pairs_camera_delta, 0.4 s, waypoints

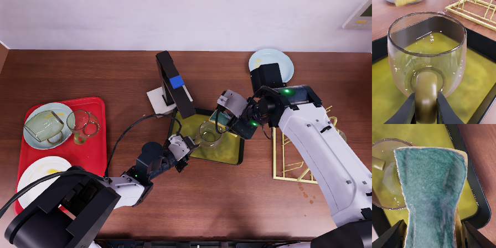R 145 -2 611, -28 18 94, 56 -77 31, 45. L 28 69 661, 78 -36 51, 56 77 -31, 17. Camera 707, 0 -36 -93

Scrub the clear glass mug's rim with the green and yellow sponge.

R: position x=+1 y=-2 z=-1 rotation rx=+0.7 ry=+0.0 rz=+0.2 grip=-45 | L: position x=+5 y=-1 z=-3 rotation rx=+0.6 ry=+0.4 rz=+0.7 grip=-17
